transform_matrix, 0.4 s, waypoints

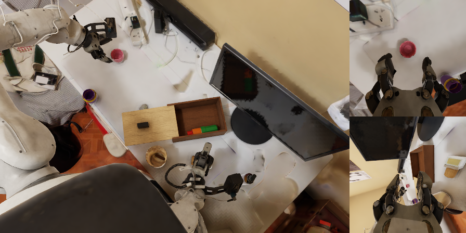R 359 40 197, 78 43 -45, -34 -32 -89, 48. L 321 585 73, 44 -22 -87, -45 -89 0, 74. Camera 200 -2 1041, 17 22 -96, 79 -61 0
right matrix: 0.523 -0.336 0.783 0.359 -0.846 -0.318 0.429 0.040 0.105 -0.887 -0.450 0.197; gripper: 0.048
left matrix: 0.776 -0.447 0.444 0.321 -0.387 -0.894 -0.224 0.585 0.497 0.002 -0.868 0.073; gripper: 0.074

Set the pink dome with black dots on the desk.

right matrix: 0.523 -0.336 0.783 0.359 -0.846 -0.318 0.428 0.040 0.105 -0.887 -0.450 0.197
left matrix: 0.783 -0.424 0.456 0.343 -0.366 -0.906 -0.213 0.573 0.503 0.000 -0.864 0.025
